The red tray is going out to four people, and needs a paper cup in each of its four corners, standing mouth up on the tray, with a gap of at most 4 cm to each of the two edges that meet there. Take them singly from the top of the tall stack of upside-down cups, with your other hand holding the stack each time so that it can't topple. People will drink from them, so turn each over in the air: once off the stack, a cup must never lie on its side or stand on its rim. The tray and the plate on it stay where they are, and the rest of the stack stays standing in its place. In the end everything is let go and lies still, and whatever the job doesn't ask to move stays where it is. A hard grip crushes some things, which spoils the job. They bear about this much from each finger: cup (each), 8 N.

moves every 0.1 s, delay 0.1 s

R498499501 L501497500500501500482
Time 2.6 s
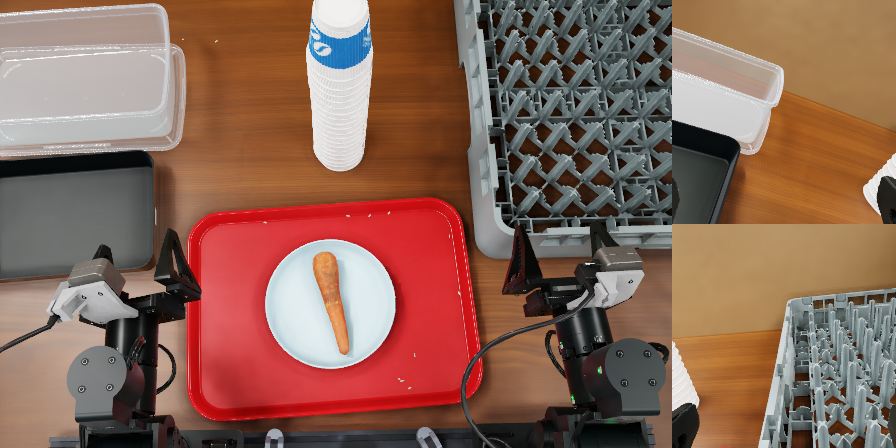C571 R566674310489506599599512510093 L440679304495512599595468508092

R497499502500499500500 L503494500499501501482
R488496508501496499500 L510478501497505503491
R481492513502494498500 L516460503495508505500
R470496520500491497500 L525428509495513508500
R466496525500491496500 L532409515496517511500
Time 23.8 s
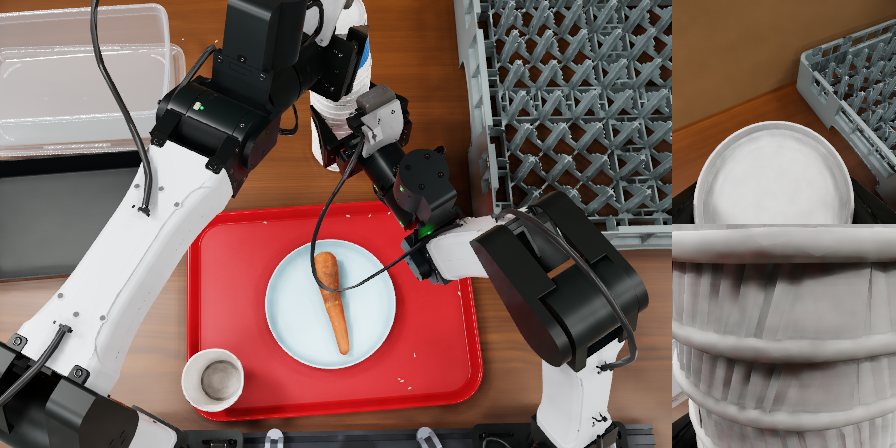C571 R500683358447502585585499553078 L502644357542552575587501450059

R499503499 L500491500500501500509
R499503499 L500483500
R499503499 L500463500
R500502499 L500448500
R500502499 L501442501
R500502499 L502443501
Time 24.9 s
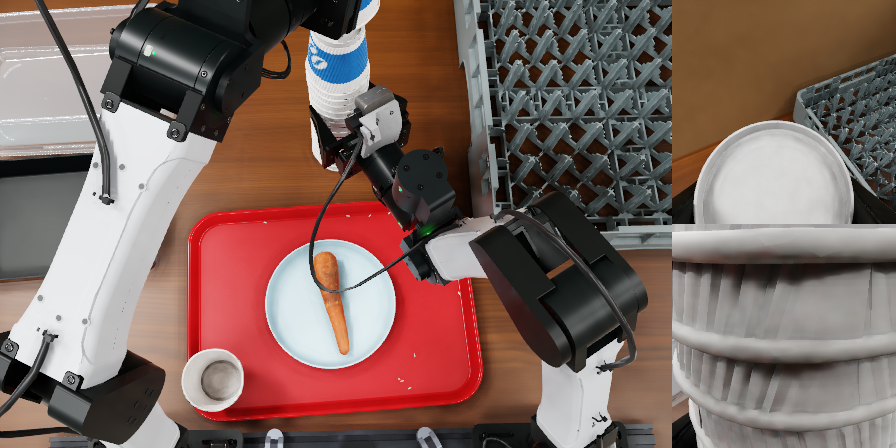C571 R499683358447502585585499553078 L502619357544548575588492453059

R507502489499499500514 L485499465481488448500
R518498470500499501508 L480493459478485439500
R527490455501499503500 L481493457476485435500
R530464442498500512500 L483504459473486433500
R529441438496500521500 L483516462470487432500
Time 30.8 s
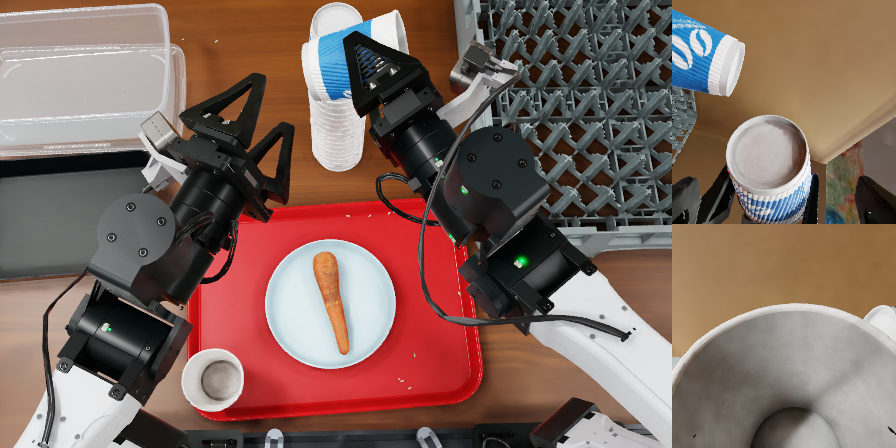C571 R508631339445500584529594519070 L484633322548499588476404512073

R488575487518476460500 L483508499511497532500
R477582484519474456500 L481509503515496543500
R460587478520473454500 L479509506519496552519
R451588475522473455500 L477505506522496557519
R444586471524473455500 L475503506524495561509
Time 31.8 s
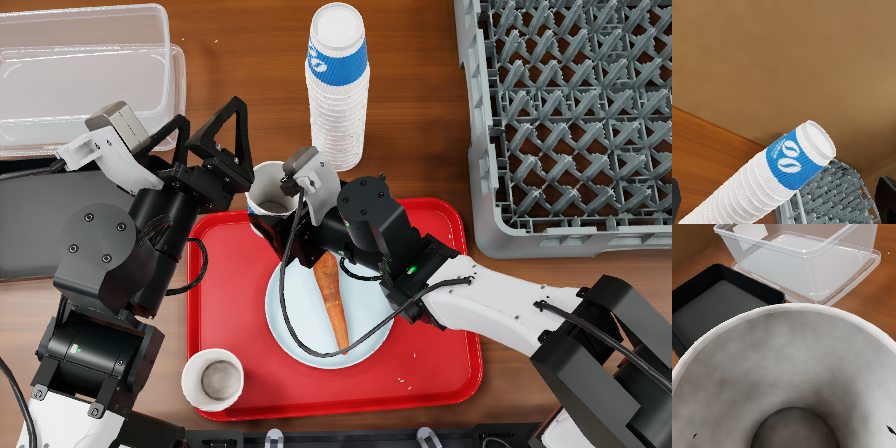C571 R471695320422544544556518581070 L466637325529507595582447479091

R454529488516494486500 L477507506516493552500
R462525491511498491500 L481505505513494544500
R479523497507501495500 L487504503509496531500
R490522500505502497500 L491503502506497521500
R497518501503503497500 L494502501503498512500
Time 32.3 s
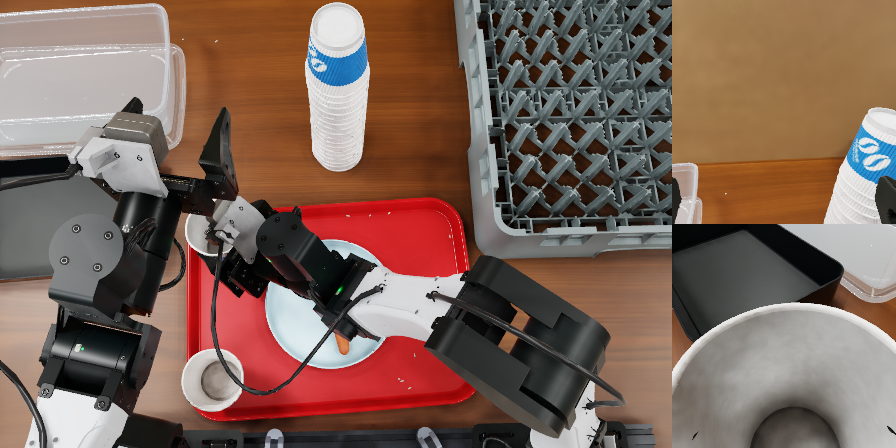C571 R456706315423547543550503587070 L461638326521504598598493479091

R499515500502502497500 L496501501502499507500
R499508499502501498500 L497501501501499504500
R498504499 L497501501501499503500
R498503499 L497500501501499503500
R499503498 L497501501
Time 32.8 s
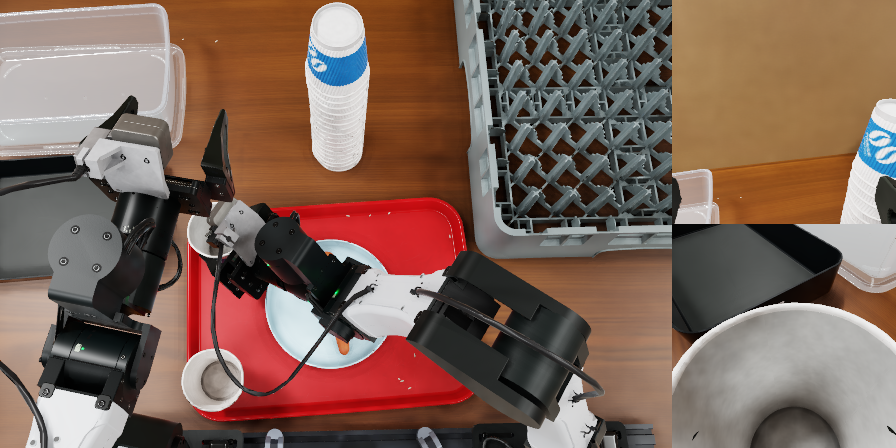C571 R456709316424548544551502586070 L461638326520503598598501480091

R499503498
R499503498
R499503498
R499503499
hold
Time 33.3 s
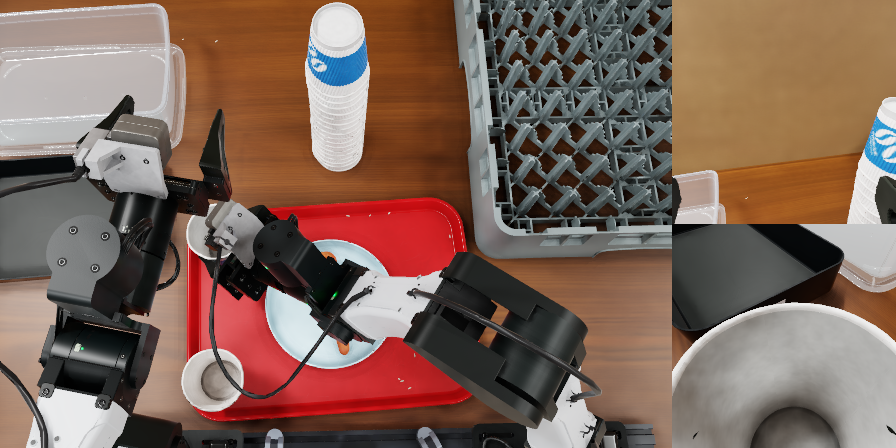C571 R456710316425548545551500586070 L460638326519503598598503481091

hold
hold
hold
hold
R500503500
R500508500
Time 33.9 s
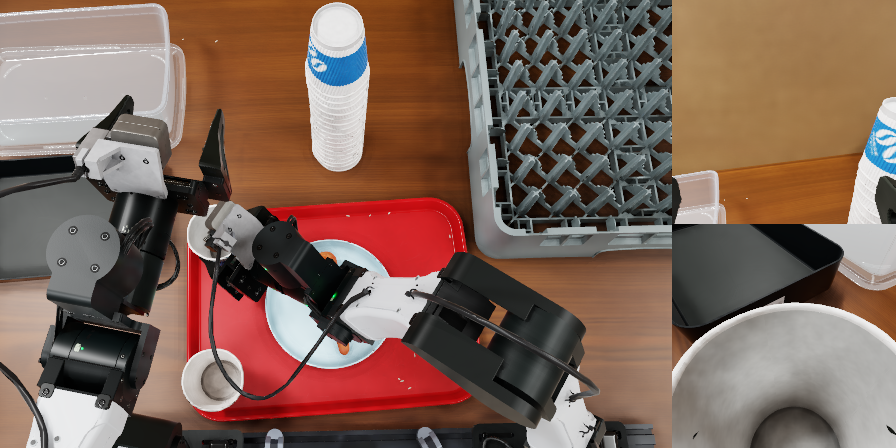C571 R456710316425548545551500586070 L460638326519503598598503481091

R500513499
R501517499
R502512499
R502507499
R506500496499500499522
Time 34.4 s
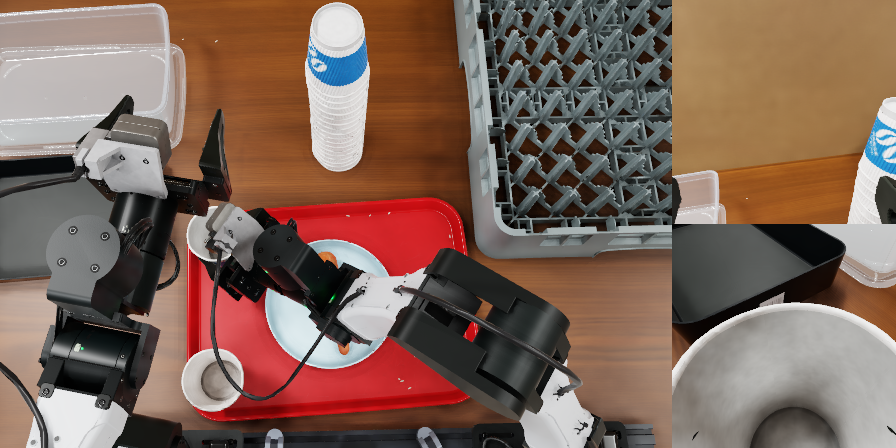C571 R455713316424547546552500586070 L460638326519503598598503481091

R510495493499500499522
R520481488499500499511
R530467482
R538453486501502501500
R543450493501504502500
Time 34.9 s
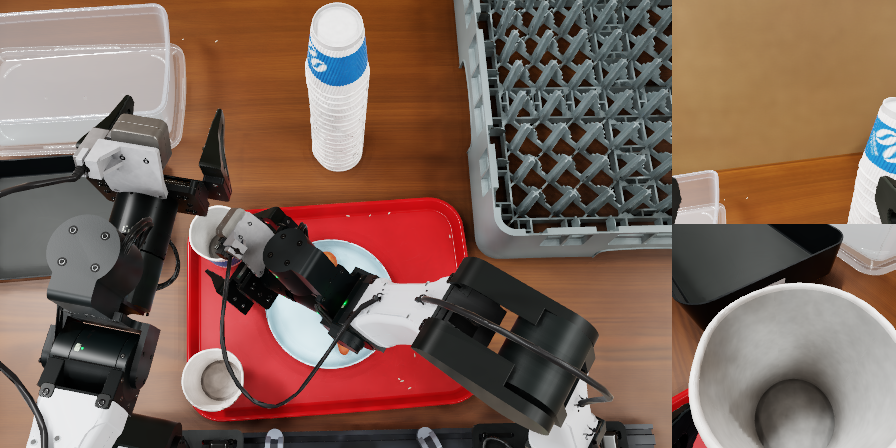C571 R462706312425549545551500586091 L460638326519503598598503481091

R552465508500509500500
R559478521499513499500
R565472532499516499500
R568460533498517499500 L501501500
R566435534500517501495 L503511500
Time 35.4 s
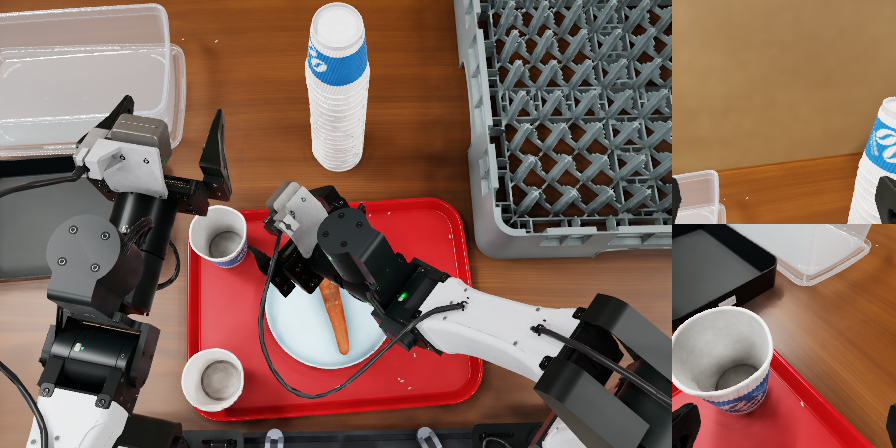C571 R480694318433551554562499578091 L460638326519503598598503481091

R563419535501516502495 L506522501500501500500
R554406539504515504495 L518543504499505500500
R550401539505514505495 L529558507498508500500
R535408534504510504495 L541570508496511501500
R523413529503506503495 L546575509495512501500
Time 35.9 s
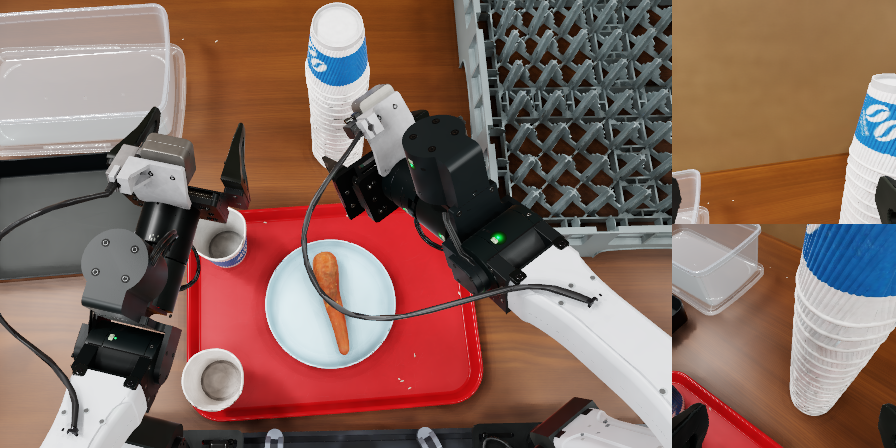C571 R506664335450554568580499560083 L466650328525499597597502475091

R506430522503502503495 L547573509495512501500
R497452519501500502495 L547574509495512502500
R495481512 L544563508495511502500
R497494509 L542552507495511503500
R501499503 L530526505497508502500
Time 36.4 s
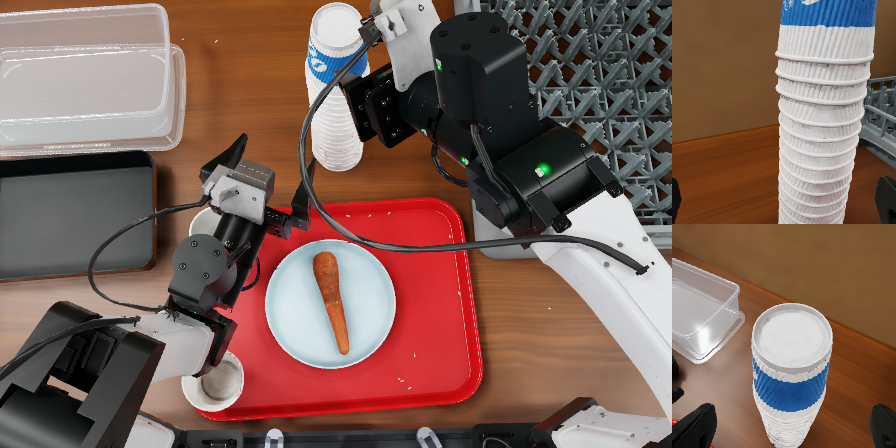C571 R507640345452550572583498556076 L484679333540502592592502460091

R502498500 L522506506500505500500
R503498499 L516490506504504499500
R503498499 L513491505503503499500
R503499499 L510492504503502499500
R503499499 L510492503503503499500
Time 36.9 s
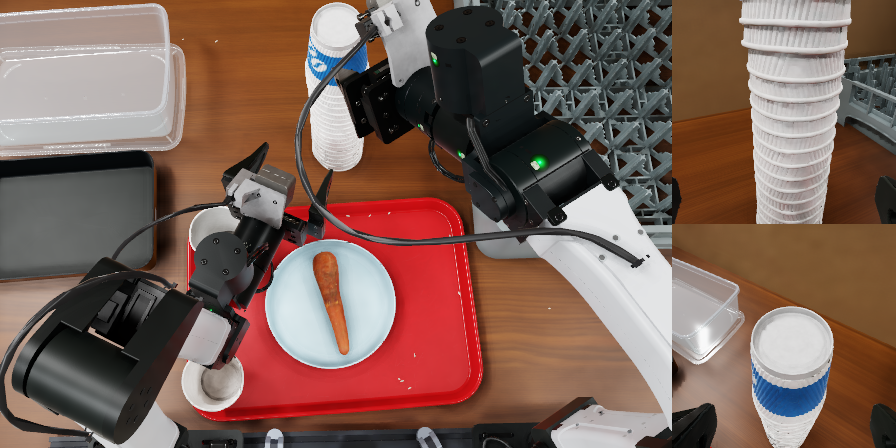C571 R507641345452551572582498556076 L488685333543506590590502456091

R503498499 L510492504503502499500
R502498499 L510493504502502499500
R501498499 L508494503
R500498499 L504497502
R501498499
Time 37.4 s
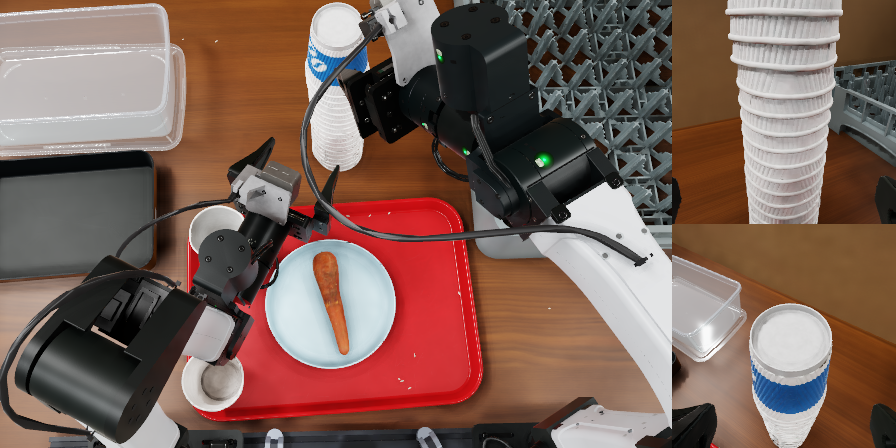C571 R507641345451551571582499557076 L490683334545503589589502455091

R501498500
hold
hold
hold
hold
hold
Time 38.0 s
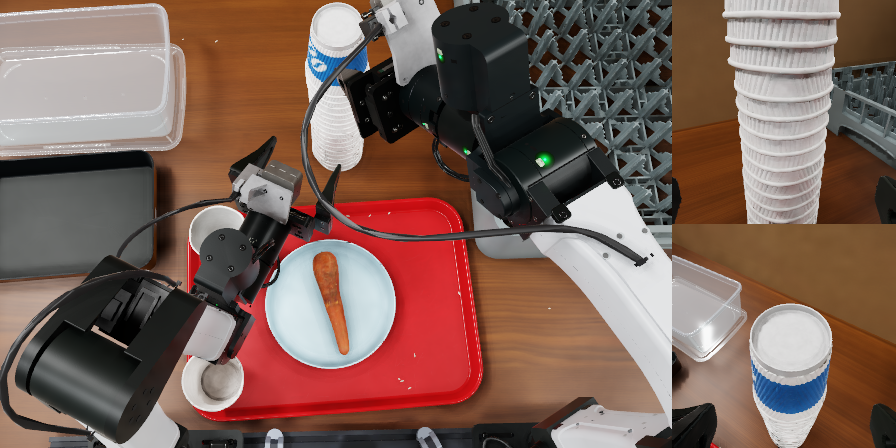C571 R507641345451551571582499557076 L490683334545503589589502455091

R496502506 L505500510
R491506513 L510500521
R482515526 L520499540
R473527537 L527499552
R474530534 L525499548
R479527527 L519498537
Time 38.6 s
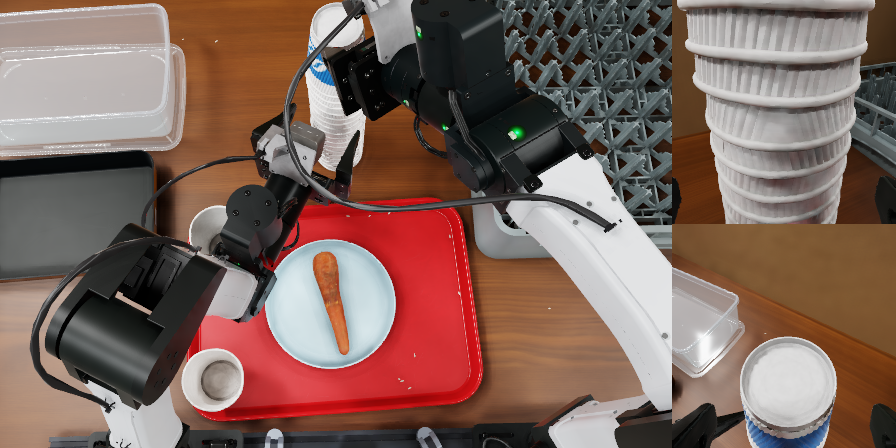C571 R502643354451550571582499557076 L498684349545504589589502455091

R487513515500501500495 L509499519501500500495
R492504507501501501495 L503499508501500500495
R495503503500500500495 L500500502500500500495
R495504502500500500495 L500501501500500500495
R495504502500500500495 L500501501500500500495
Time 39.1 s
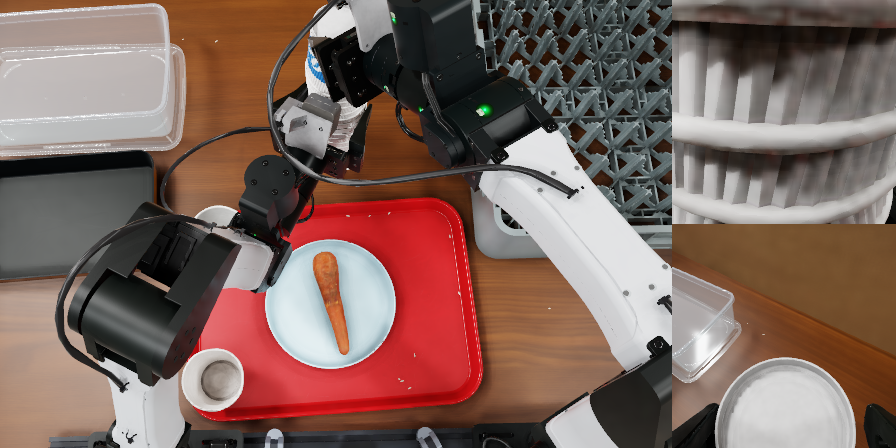C571 R499647359451550571582499557068 L501683356545504589589502455084

R495506502499500500495 L500501501500500500495
R496507501499500500495 L500500501500500500495
R496506501499500500495 L500499500500500500495
R497503499500500500495 L500499500500500500495
R498503499499500500495
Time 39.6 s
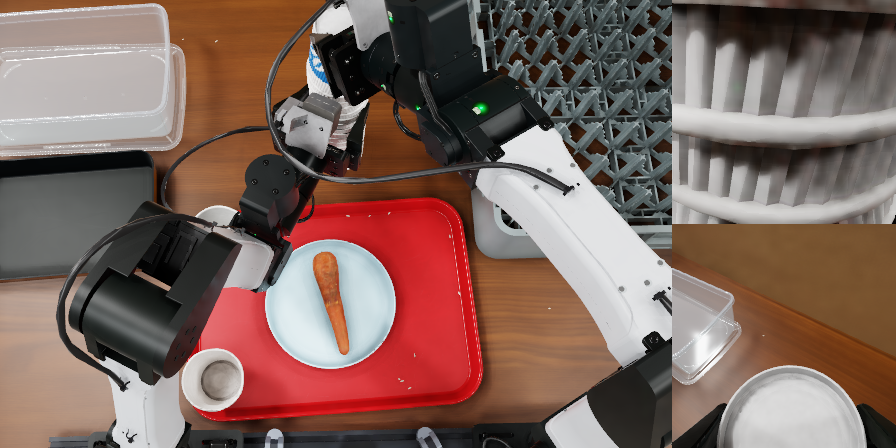C571 R498648359451550571582499557060 L501684356545504589589502455078

R499503499
R500503500 L500500500500500500509
R500503500
R500494500
R500485499
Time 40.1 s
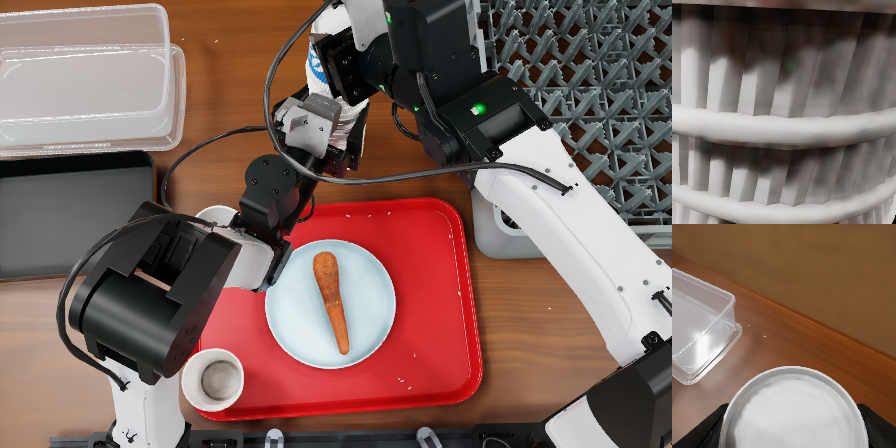C571 R498648359451551571582500557058 L501684356545504589589502455078

R500463500
R499443500
R499432500504500502500
R500433501504501502500
R502457500502501503500
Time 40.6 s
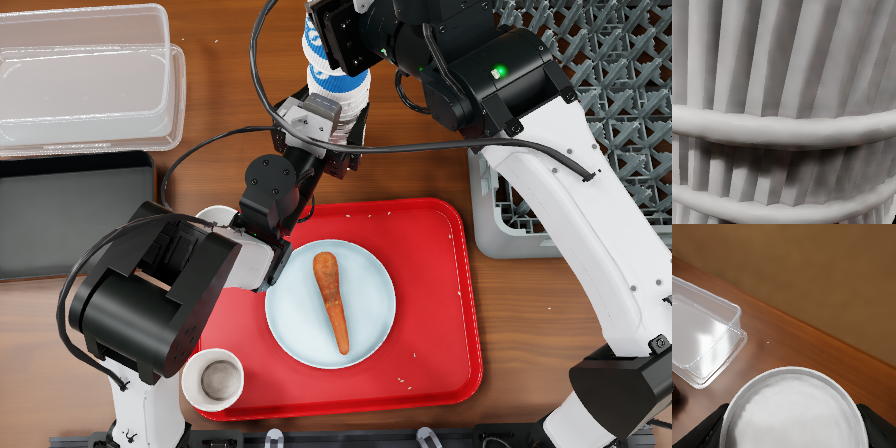C571 R498629358451552570582500558058 L501684356545504589589502455078

R502478501501502504500
R506496494494505513500
R510500488489507522500
R515500478482510537500 L497500494500500500514
R521491467478512550500 L494500489500500500514
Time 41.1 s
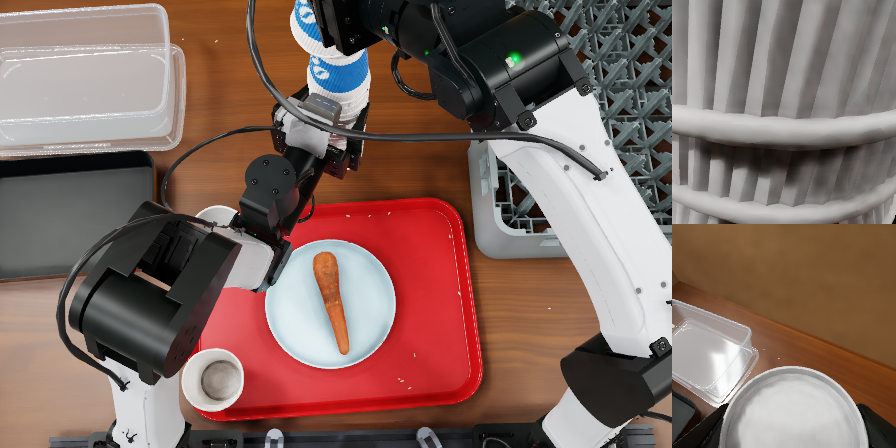C571 R497626359448548570584514553058 L501684356545504589589502455081

R526485462475515559500 L485499469500500499508
R524488459471515563500 L476497450
R522499460468514564500 L473479437496500490500
R522509463466514565500 L475461432493500482500
R523519467465514564500 L482442435488499468500
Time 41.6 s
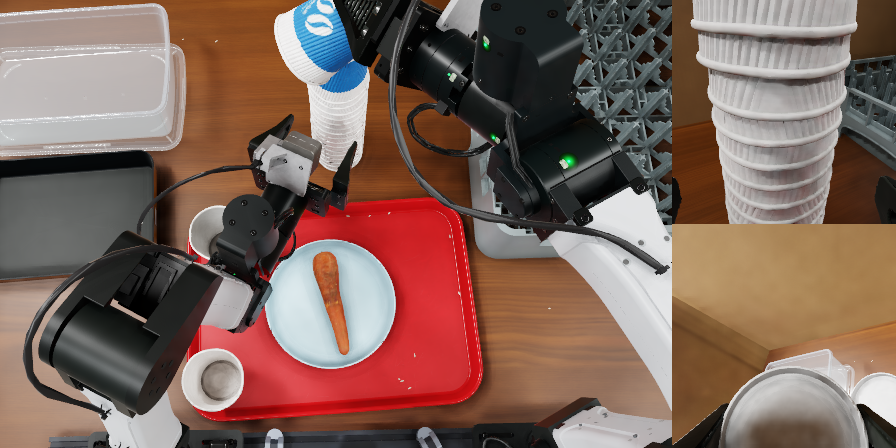C571 R506622347435521574555579526058 L495684341546507588589498454091

R523523471465514563500 L486432439484498459500
R520526477469512555500 L493427456481496451500
R518527485473512547500 L498425471479495447500
R513526491481509532500 L504427484476494446500
R510525495487507520500 L506419489477494444500
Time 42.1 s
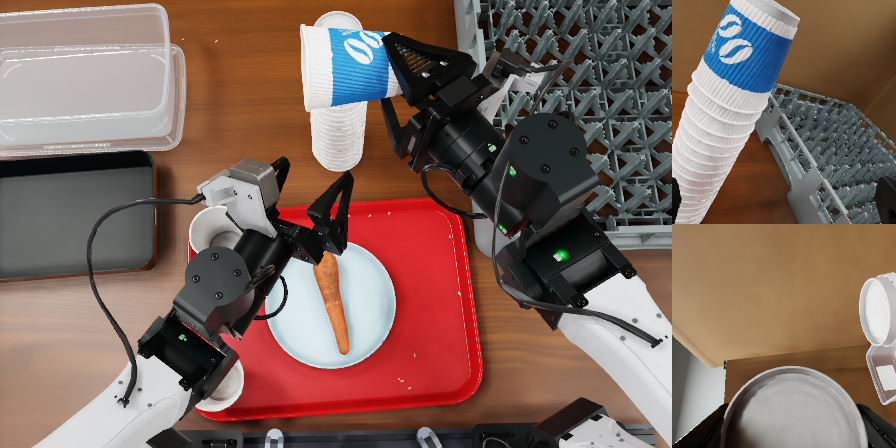C571 R512633337440502580486598487058 L495658319551509585573443462091

R509517497493505511500 L504422490480493447500
R508510497496503506500 L502432491481493452500
R507505497498502503500 L498455494486494465500
R506503496 L495469497491494475500
R506502496 L492483499495495485500
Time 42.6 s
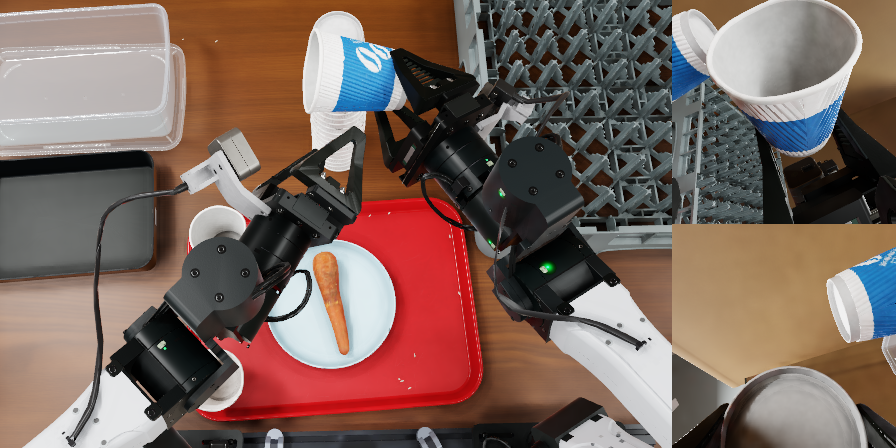C571 R513637337442502581476595481058 L499637316551503586539410480091

R506502496 L493488499498496490500
R506502496 L493490500500497493500
R506502496 L494490499500497495500
R505501497 L494491499501497496500
R504499498 L494490499501497496500
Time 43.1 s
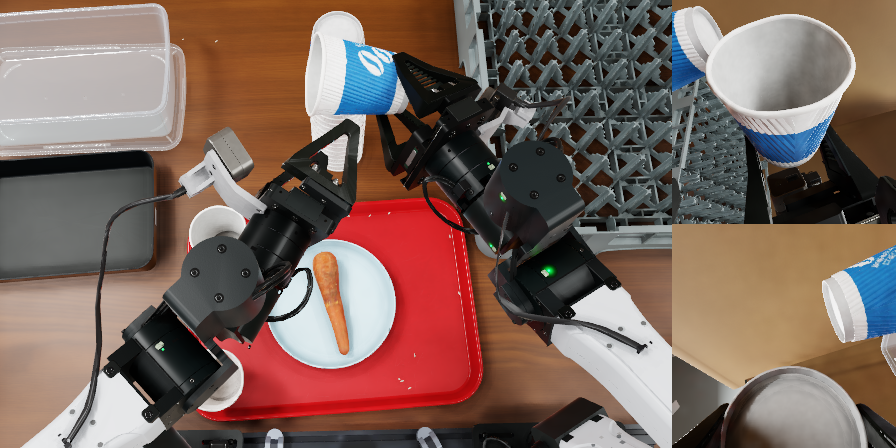C571 R514638336442502582475595481058 L499636316550503587532406485091

R503500500 L495491499501498497500
R502500500 L496493499
L498496499
hold
hold
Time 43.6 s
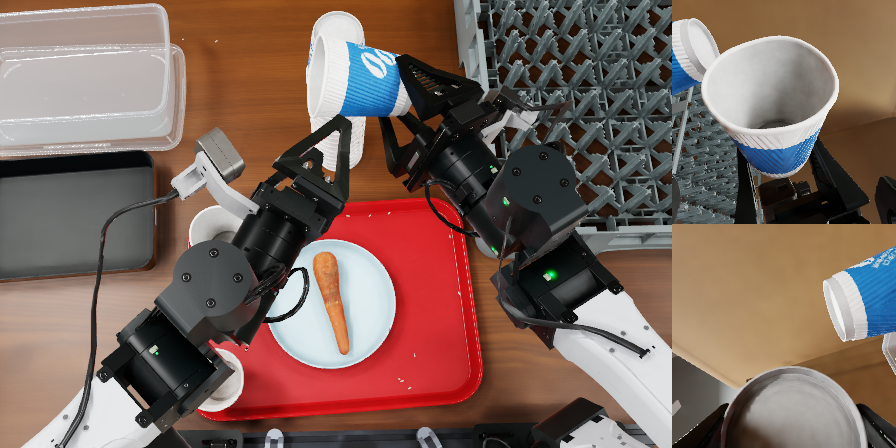C571 R514638336443501582475595481058 L497633316548500588529406484091

hold
hold
L504501509
L507502517500501499500
L515505534498502498500
L519509547497502498500
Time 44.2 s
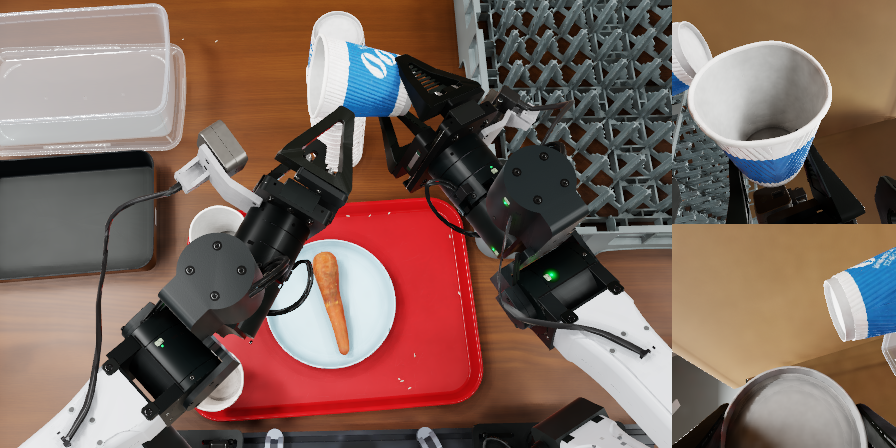C571 R514638336443501582476595481058 L499632320547499588528405484091

L520509543497503498500
L517509533497504498500
L511504518498504499495
L506501509499503499495
L503502504500503499495
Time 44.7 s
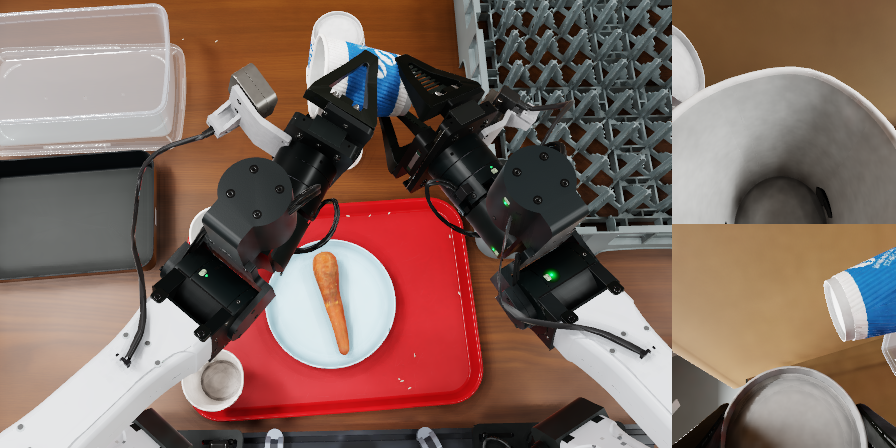C571 R514638336443501582476595481058 L504634332548501588526404487087

L502504504500502500495
L501505504499502500495
L501506504499501501495
L501506503499501501495
L501504502500501500495
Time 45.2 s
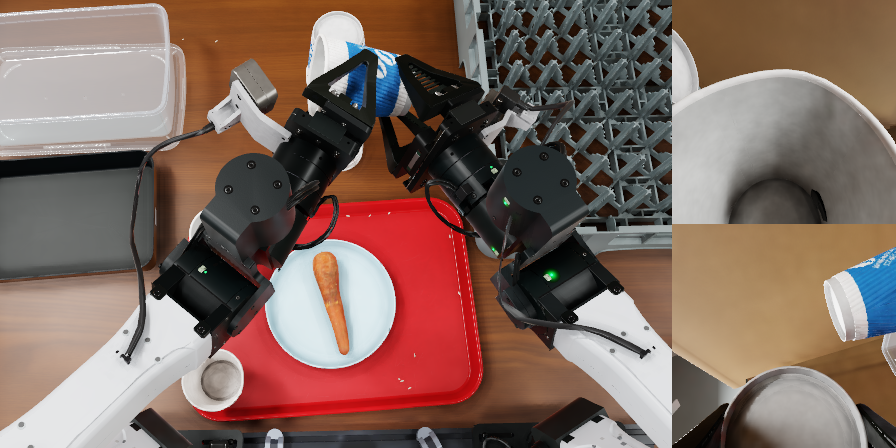C571 R514638336443501582476595481058 L505634333549501587525404487078

L500502501500500500495
L500503500499500500495
L500504500499500501495
L500503500499500501495
L500503500
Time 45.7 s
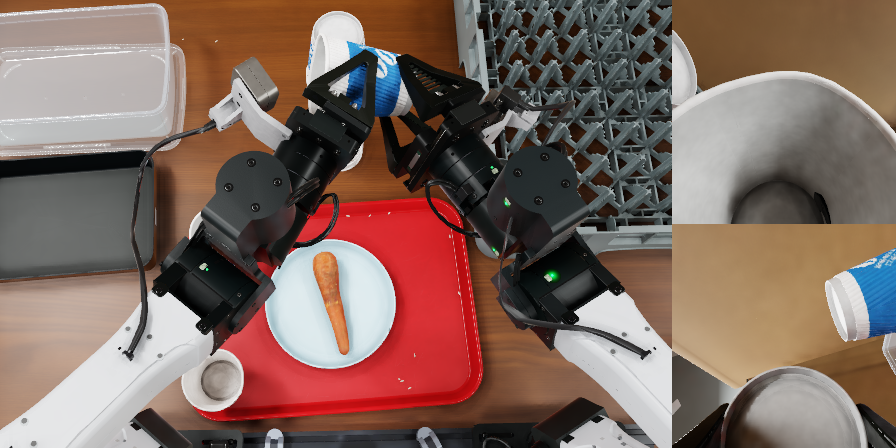C571 R514637336443501582475595482058 L505634333550500587524404486071

L500503500
L500503500
R501501498500500499516 L497502500
R503501495500500499516 L493501500
R508500488500500500509 L485497499501501501500
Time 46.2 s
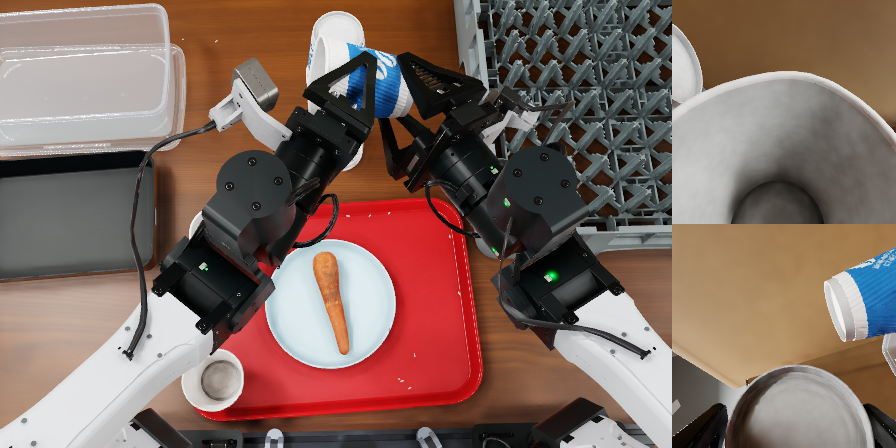C571 R514638336443501582476595482073 L504635334549502587526404488071

R512500482 L479493497503502501500
R514499478501499499500 L478495493507506504500
R515499478502499497500 L480501489510511509500
R511501484505497489500 L497521480515520517500
R507501490507495482500 L512535471520527523500
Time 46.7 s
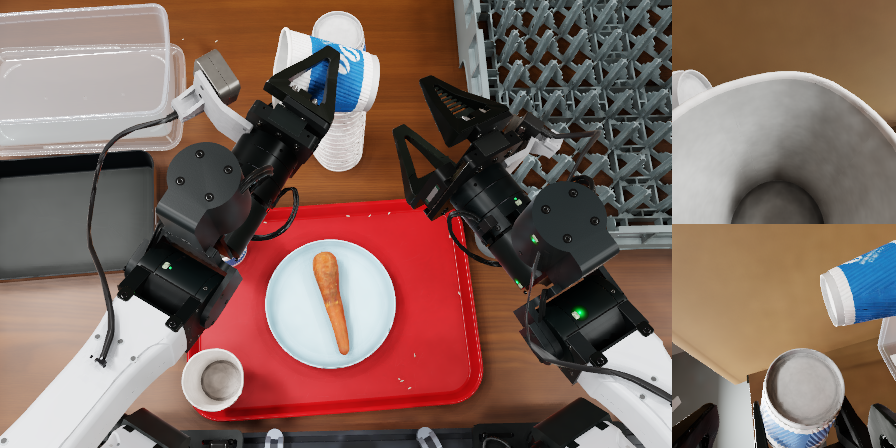C571 R520637328443501582477596483074 L495635335552500585529406482071

R499504500513490470500 L529550454524533530500
R493500506518487461500 L537557443527536534500
R486493512524483454500 L542559434530538535500
R482489516528480449500 L543557431533539535500
R481490519530479446500 L545558428534540534500
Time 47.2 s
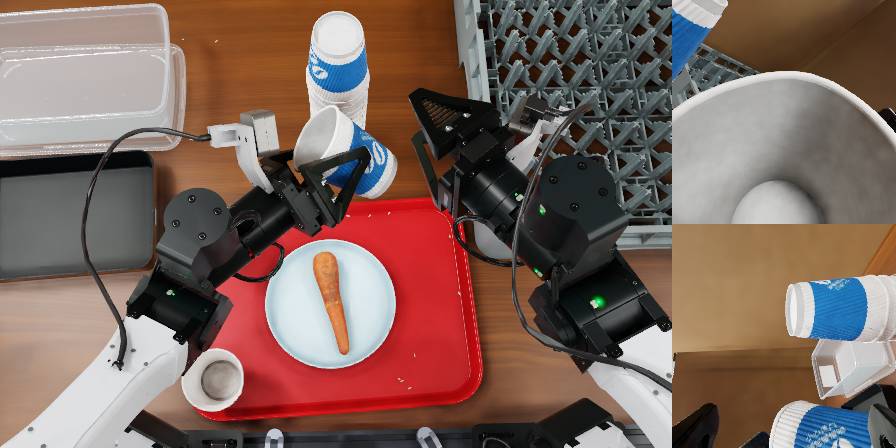C571 R519643330438521575528596497074 L507657317583507555544432441071

R481491521531478445500 L543560430535540533500
R483491523532478445500 L540564431534539533500
R483491524532478445500 L538565432535538532500
R484491525532480447500 L536562434534534527500
R483492525531481448500 L534561438532530523500
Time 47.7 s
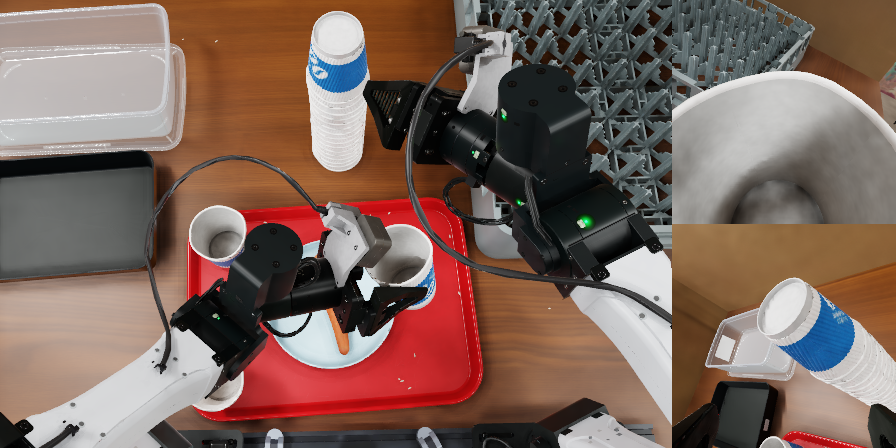C571 R513644338439542568575558532074 L524678293594531517526470408071

R487493523526485456500 L528557448525521518500
R491494522522488463500 L522552458520513514500
R495493516516492475500 L515542474514505508500
R497492512511495484500 L509538485509501505500
R497492507507498491500 L503535495505498504500
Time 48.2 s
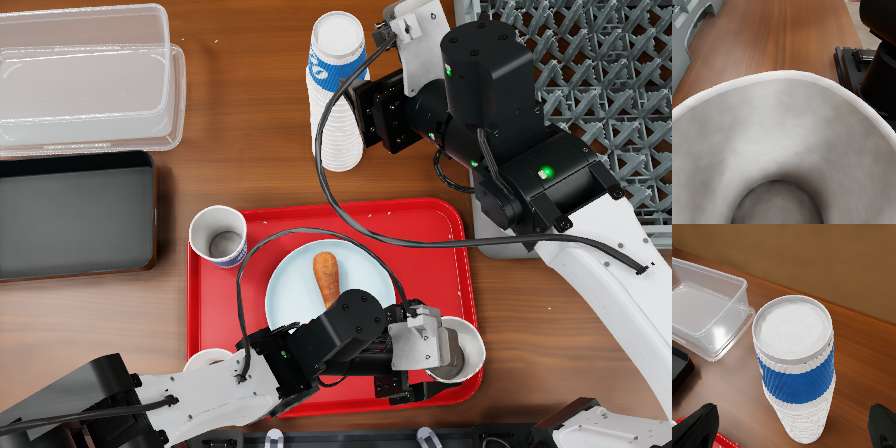C571 R508645344450552569583505556074 L539698273589545501502498400071

R496491505505499496500 L501534497503498504500
R496492504503499498500 L499526498502499504500
R496492504 L498521497502499503500
R495492504 L498511497
R496494503 L497508496
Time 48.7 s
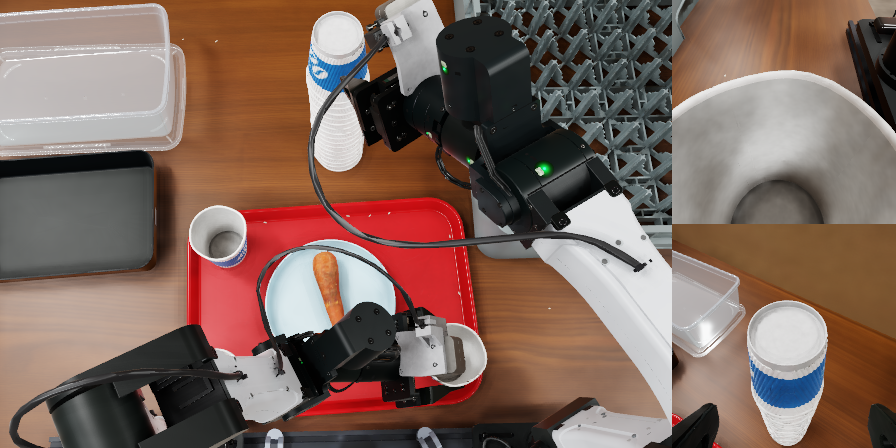C571 R508644345451551571582499557074 L540706273588547502503499400071

R497498501 L496506495
R499499501 L496505495
L496505495
L496504497
L498503499
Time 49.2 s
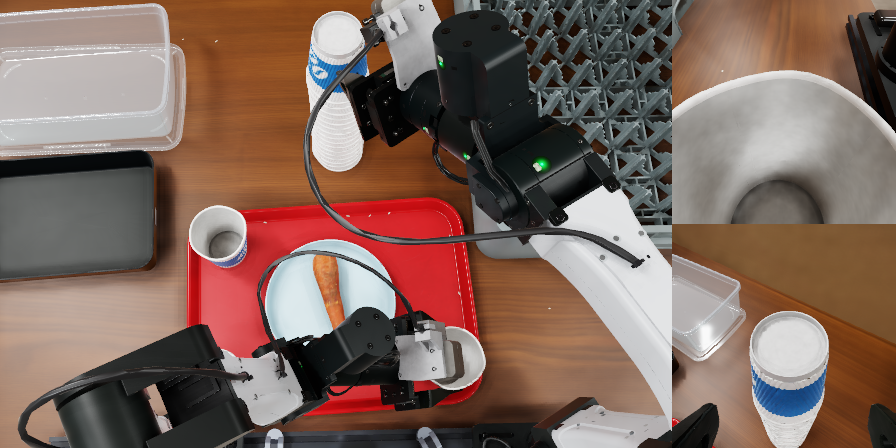C571 R507642345451551571582499557074 L540708272588548503503500400071

hold
hold
hold
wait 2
L500504499
L500508500
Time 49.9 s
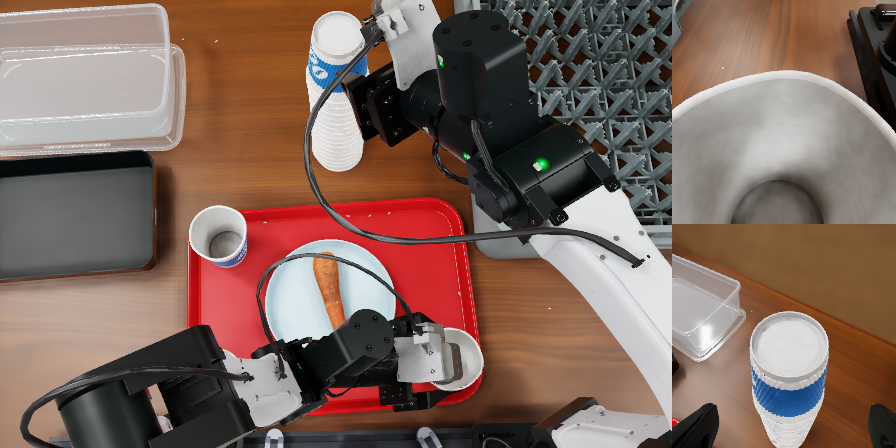C571 R507642345451551571582499557074 L540708272588548504504501400071

L499513499
L499514499
L499509500
L499504500
L495497500499500501521
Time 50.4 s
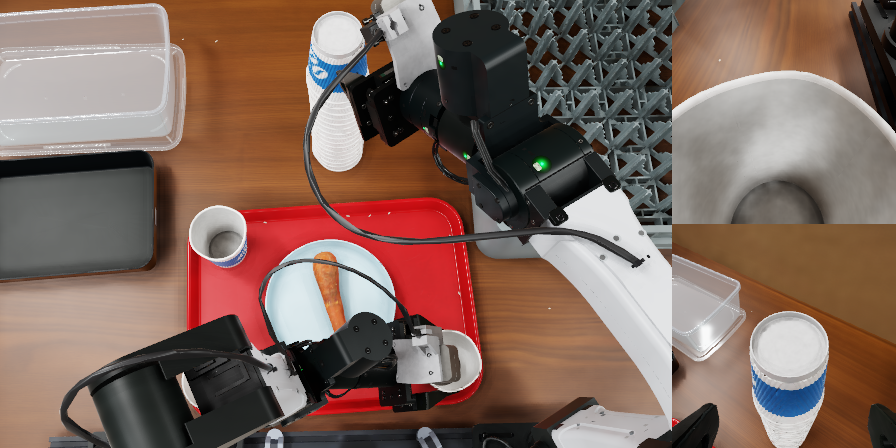C571 R507642345451551571582499557074 L540712272588547504504501400071

L490491499499500501521
L480475500500500500511
L475455502501500496500
L469444512504496492500
L465444519505493491500
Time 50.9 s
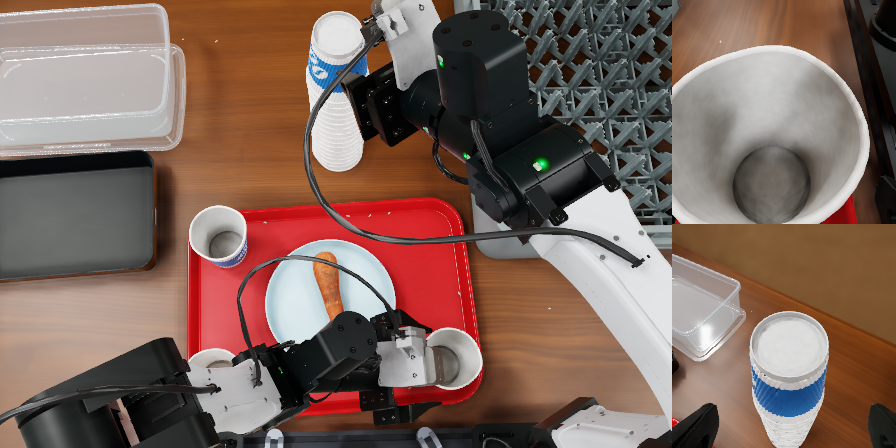C571 R507642345451551571582499557074 L532707271585552504505500400091

L461455535506484489500
L460463549508476486500
L456472559508469485500
L453476566507465485500
L450477570506462485500
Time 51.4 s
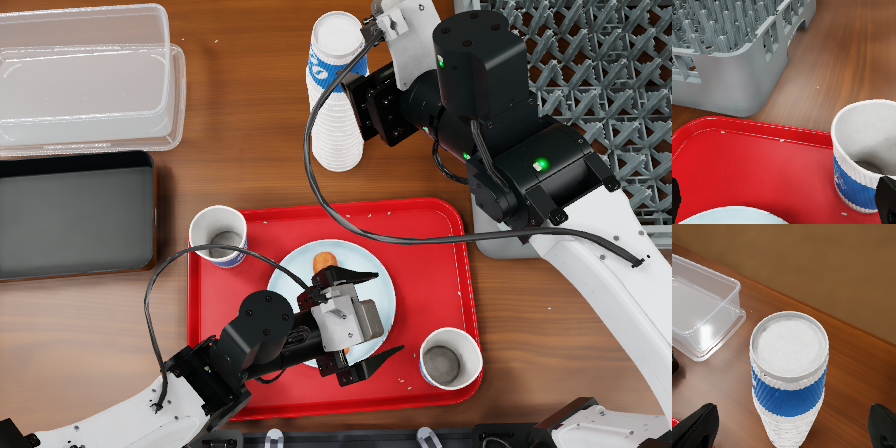C571 R507642345451551571582499557074 L515690289588533535533510406091

L448479572505460485500
L447486571503460485500
L446488570502460485500
L456496564500466487500
L467496562501471488500
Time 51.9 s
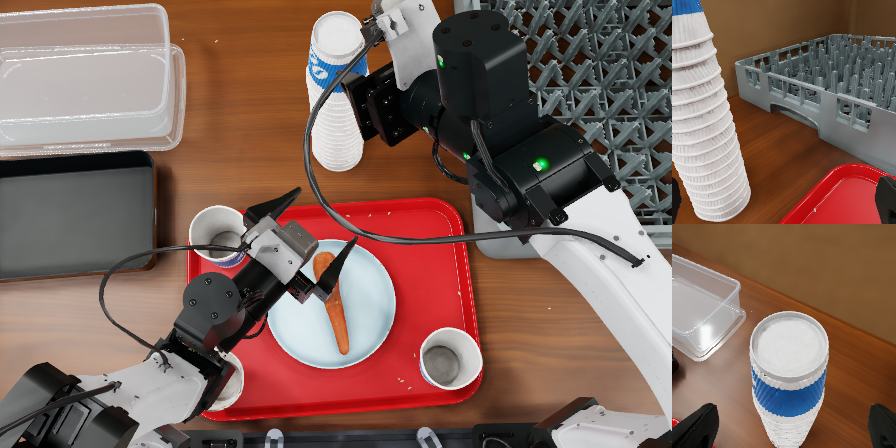C571 R507642345451551571582499557074 L494682317560509579579509439091

L483497553501481491500
L492500543501487493500
L497499529501493494500
L499497522501495495500
L498493516501497496500
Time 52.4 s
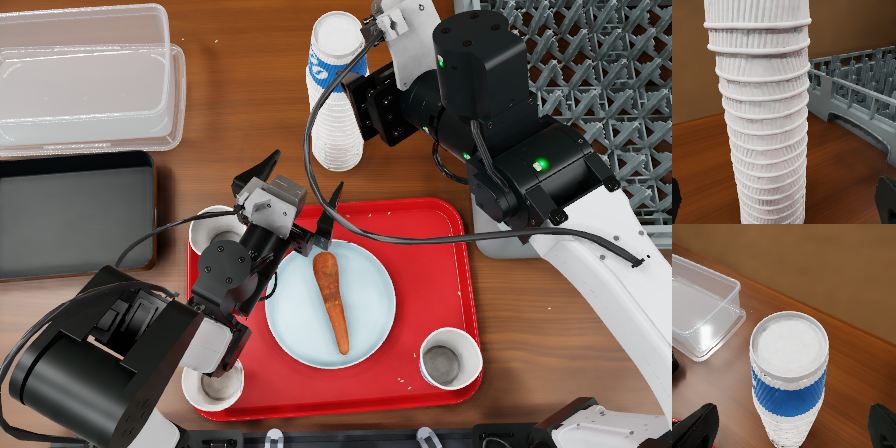C571 R507642345451551571582499557074 L492685330548506587587505451091

L497491513502497496500
L497490510502498496500
L497492510501498496500
L497491510501498496500
L497491509502498496500
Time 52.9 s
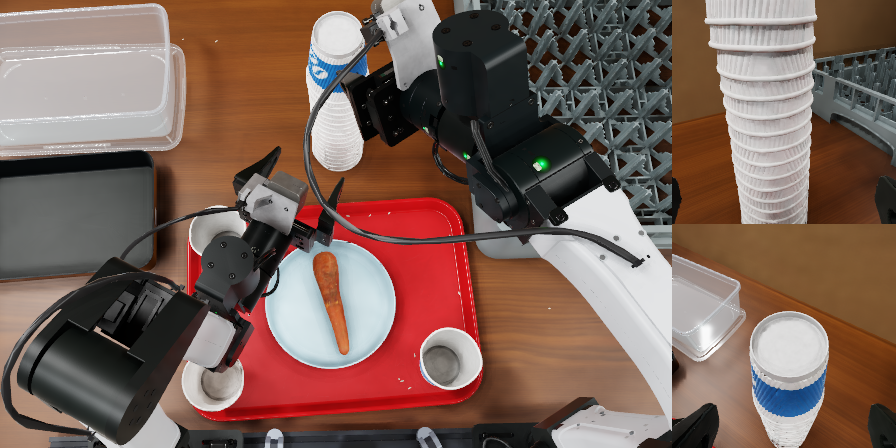C571 R507642345451551571582499557074 L491685332547505588588504452091

L498493507501498497500
L499497504
L499498503
hold
hold
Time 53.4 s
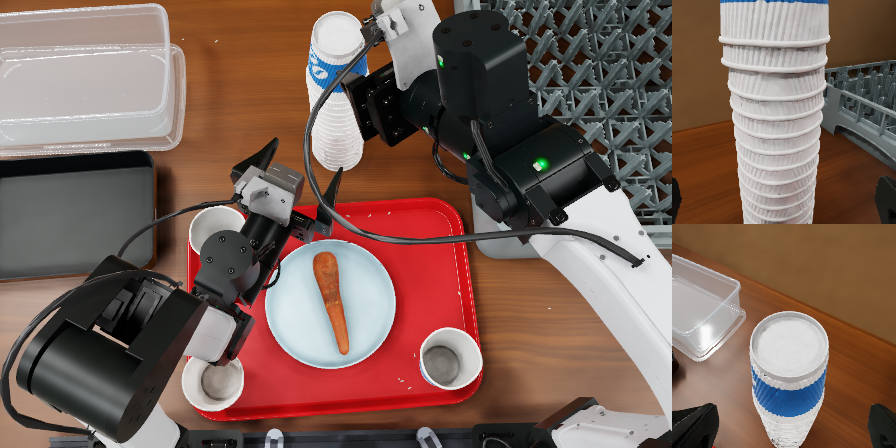C571 R507642345451551571582499557074 L491683334546503589589502454091

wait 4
R495505506 L506500510
R490509513 L511500521
R481518525 L521500540
R475524533 L528501552
R476523530 L527500547
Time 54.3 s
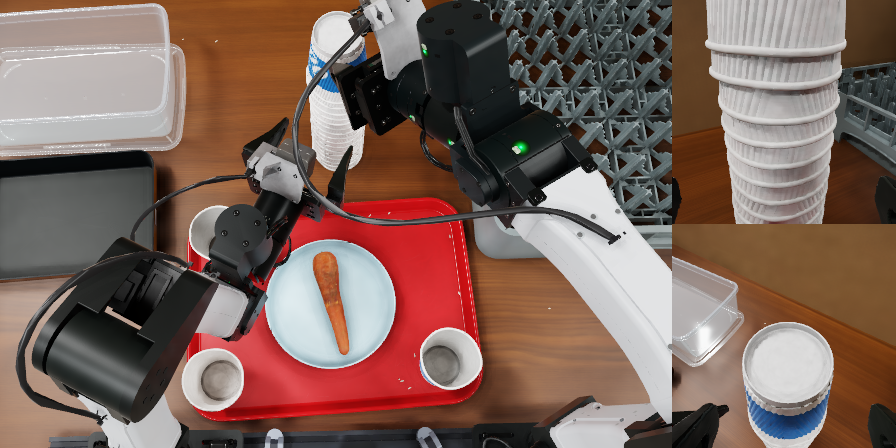C571 R504646351451551571582499557074 L496683344546504589589502454091

R480519523 L522500536
R488506512501501501495 L513501518500501500495
R493497505502501502495 L507502507500501500495
R497494501502501501495 L504503500500501500495
R498495500501501501495 L504503499499501500495
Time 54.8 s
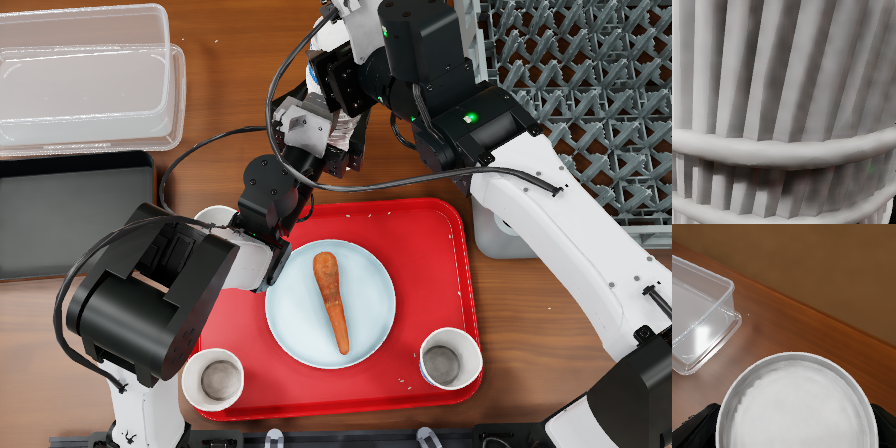C571 R498653359451552570581499558068 L501683356545503589589502455086

R498496500501501501495 L504503499500501500495
R498497500501501501495 L504502499500501500495
R499498500501501501495 L503502499500501500495
R499498500500501500495 L502500499500501500495
R499500499500500500495 L502499499
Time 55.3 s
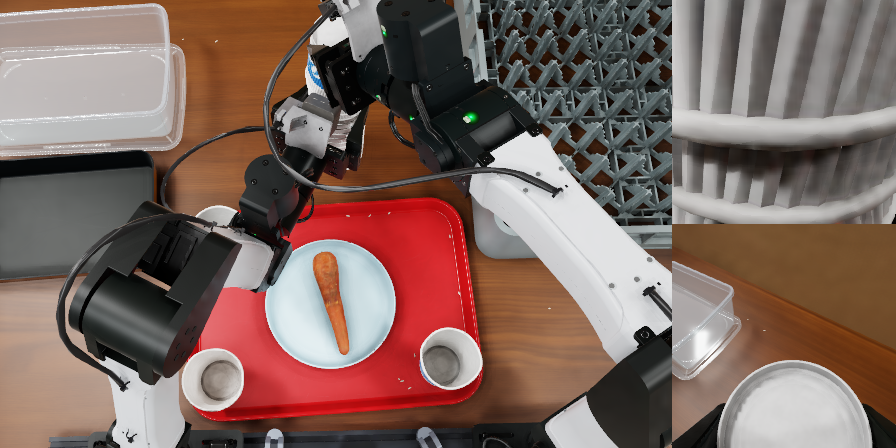C571 R498652359451551571582499557060 L501684356545504589589502455078

R499500499500500500495 L502499499
hold
hold
R499492499500499500509
R499483499
R499461499
